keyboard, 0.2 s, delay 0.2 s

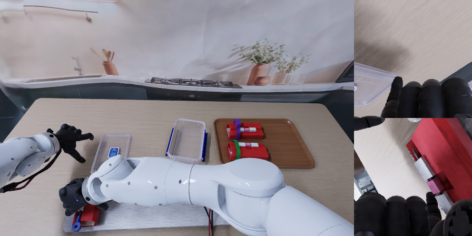R -302 645 255, 0 97 25, 99 -3 10, 88, tips -41 -98 209, -33 -211 200, -10 -146 111, 0 -145 100, 18 -139 91. L -404 657 456, 26 97 3, 4 -4 100, 86, tips -21 91 211, -12 200 208, -2 137 116, 12 137 103, 26 136 94. Camera 698, 0 72 69, 100 0 0

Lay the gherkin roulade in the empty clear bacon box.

R> x1 L> z3
